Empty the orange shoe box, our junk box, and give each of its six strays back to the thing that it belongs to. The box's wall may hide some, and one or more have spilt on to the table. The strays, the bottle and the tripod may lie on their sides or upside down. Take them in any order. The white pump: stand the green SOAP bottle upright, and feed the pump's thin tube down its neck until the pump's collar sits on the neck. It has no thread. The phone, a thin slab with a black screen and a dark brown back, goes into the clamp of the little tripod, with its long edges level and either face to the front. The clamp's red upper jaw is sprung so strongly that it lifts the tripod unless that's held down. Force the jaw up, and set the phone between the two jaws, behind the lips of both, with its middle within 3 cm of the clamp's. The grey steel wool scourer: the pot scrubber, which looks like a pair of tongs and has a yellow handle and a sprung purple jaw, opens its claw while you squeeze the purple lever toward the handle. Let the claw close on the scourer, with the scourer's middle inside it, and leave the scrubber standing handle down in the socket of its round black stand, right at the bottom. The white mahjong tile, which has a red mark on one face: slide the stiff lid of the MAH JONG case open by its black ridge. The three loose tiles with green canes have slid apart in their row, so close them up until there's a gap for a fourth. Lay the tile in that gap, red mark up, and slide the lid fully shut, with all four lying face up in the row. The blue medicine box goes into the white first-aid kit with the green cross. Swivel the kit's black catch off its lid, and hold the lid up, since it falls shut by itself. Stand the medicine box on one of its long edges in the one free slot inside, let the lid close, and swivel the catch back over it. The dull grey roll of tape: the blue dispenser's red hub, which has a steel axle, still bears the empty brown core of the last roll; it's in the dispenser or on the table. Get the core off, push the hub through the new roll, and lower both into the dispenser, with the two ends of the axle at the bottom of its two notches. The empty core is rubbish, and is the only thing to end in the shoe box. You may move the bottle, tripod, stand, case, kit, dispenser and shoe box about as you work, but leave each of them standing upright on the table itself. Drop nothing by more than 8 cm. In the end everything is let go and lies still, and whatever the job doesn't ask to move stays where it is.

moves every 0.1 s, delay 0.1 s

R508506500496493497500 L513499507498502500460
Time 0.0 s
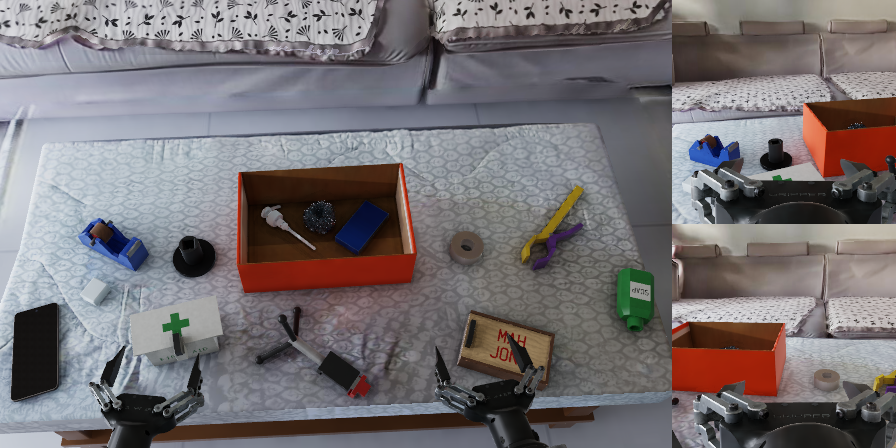C558 R546705331482527594598501518104e573681170 L439704328509526596600502490103e432683166

R517512500493486494500 L526499513497503500460
R534516503490480489500e576485526 L543493522496505500460e483520534
R538522502487475487500e588476538 L553494526494506500460e482524547
R544523504487474485500 L560491528495509501467
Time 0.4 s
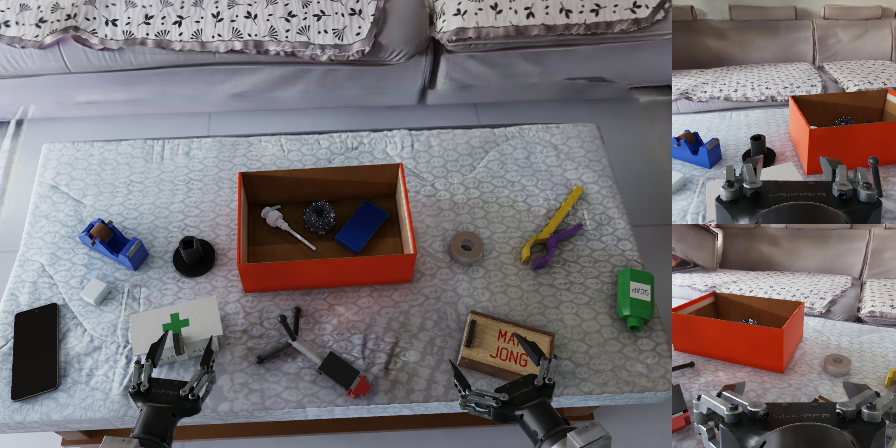C558 R552711331463541583591496542104e592677178 L450705334513533593599501486057e430688174

R544525503486474486500 L560492526495508500479
R544525503485474486500 L558496522494507500493
R545524504486474486500 L562497519494507499500e453507579
R543525503486474486500 L562500514494508499500e423492600
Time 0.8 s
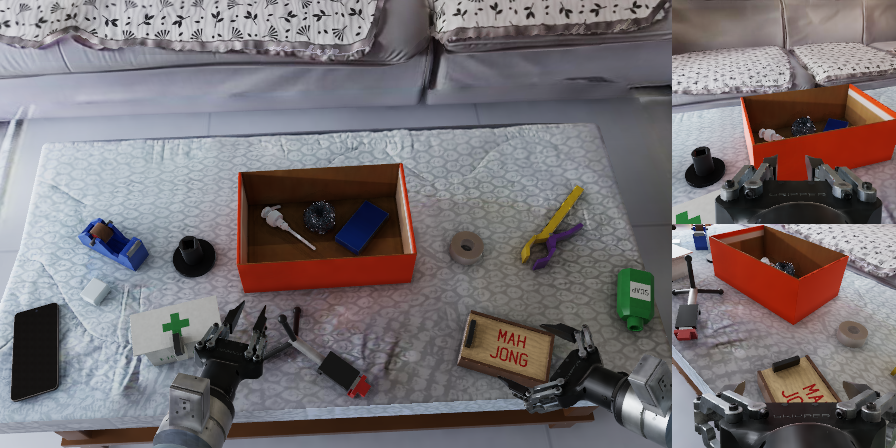C558 R567720331445564554565492576104e621662201 L473703344522541588597498476031e427697197

R545527503485474486500 L562506509493510504500e436484606
R537520504488480489500 L563507506493510504500e475486593
R529514506492486492500 L562505505494509503500
R513507503496493496500 L560507503494508502500
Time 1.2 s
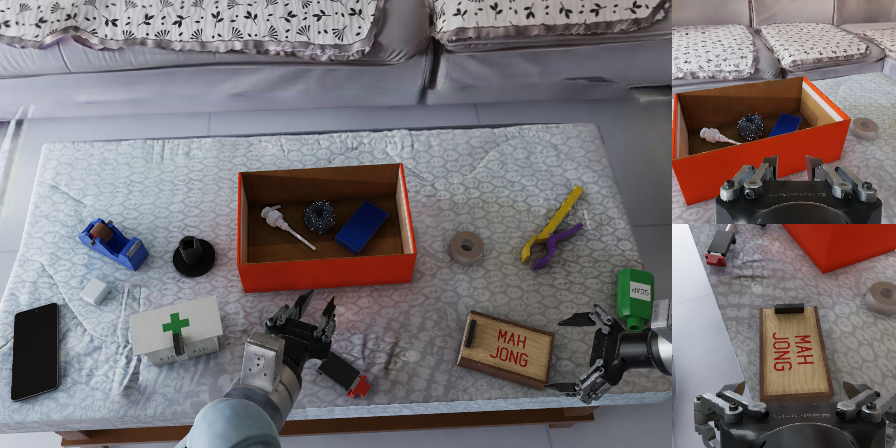C558 R582729331445581522534498594104e631651225 L497705347532551580594495466031e409693231

R505502504 L563508501493508501500e522492559
L561512499493507501500e526491552
L559513499494507501500
Re502494502 L559519495493507501500
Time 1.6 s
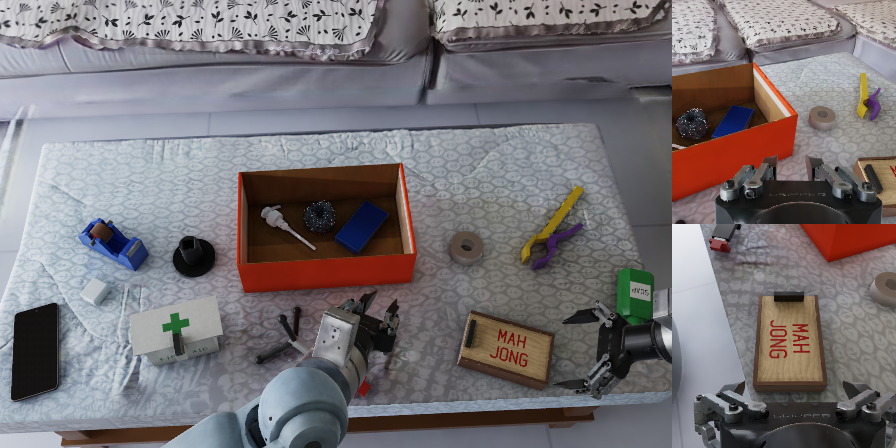C558 R584730332446582518531499595104e631652230 L522710348539559571590492457031e417691253

Re503494503 L558522494493507501500e534494530
L556524493493507501500e532492529
L554524493494507501500
L544520494495505501500
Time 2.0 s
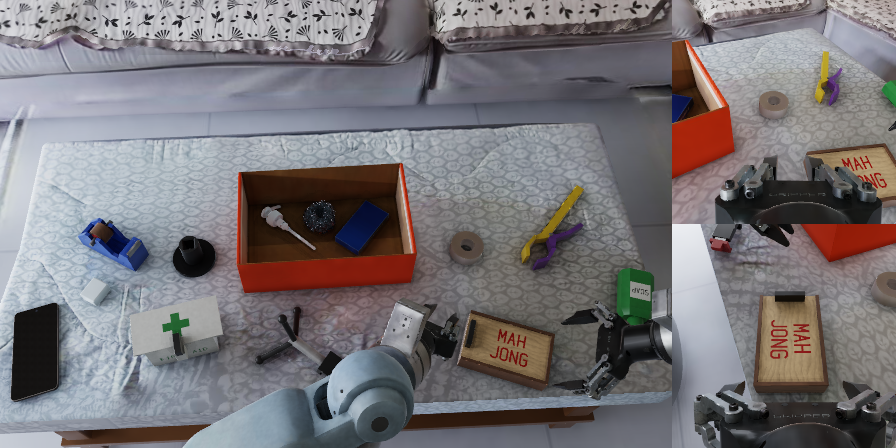C558 R584731332446582518531500595104e631650230 L545718345546565560585488449031e430689264

L533516495496504501500
L517508498498502500500e507490516
L506503500e499491513
L498500503
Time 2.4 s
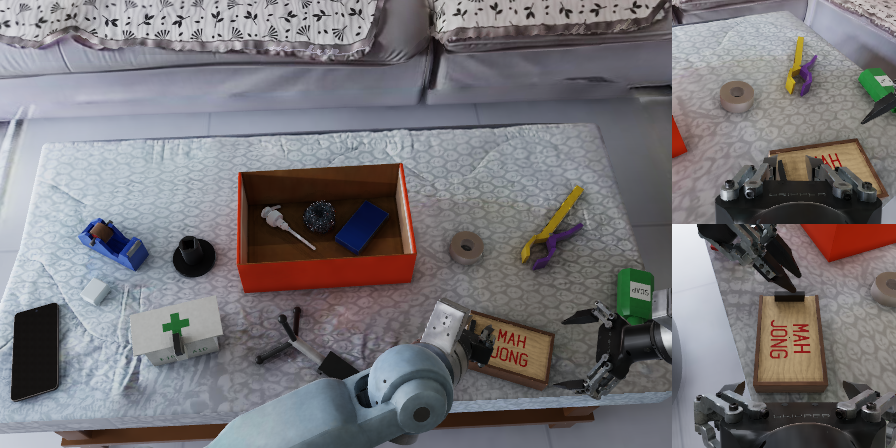C558 R584731332446582518531499595104e631650230 L557723343549568555583484446031e438687269

L496503502
L497502501
L497502501
L497502501
L497502501
L497502501
L498501501
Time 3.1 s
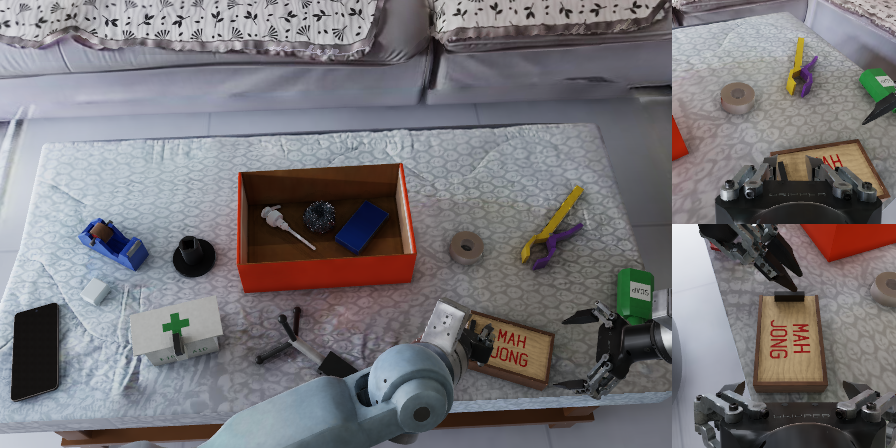C558 R584731332446582518531499595104e631650230 L556723344548568555583485446031e438687270

hold
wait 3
R491509502 L501510500
R482519504 L501520500
R478523503 L499527498e494492509
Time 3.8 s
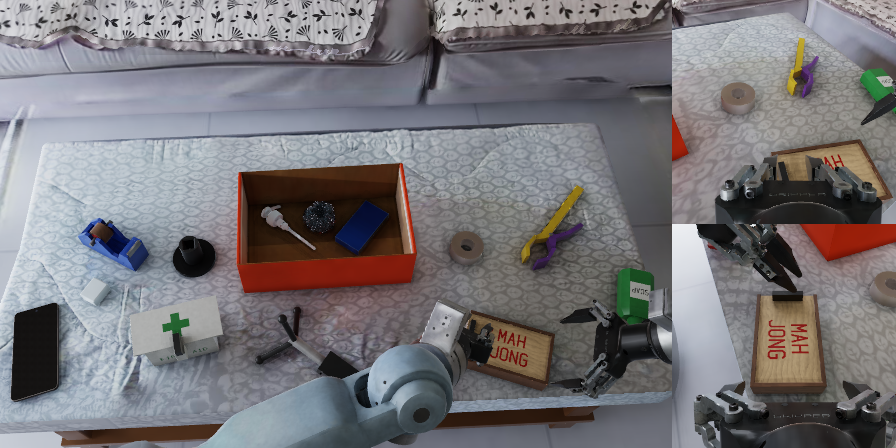C558 R582733333447582518531499595104e631652231 L557725344549567556583485446031e437686271

R483521503 L499527498e493489513
R492512503 L499515501
R496506501 L499507500
R499501501500500500460 L500502500499500500479e498492510
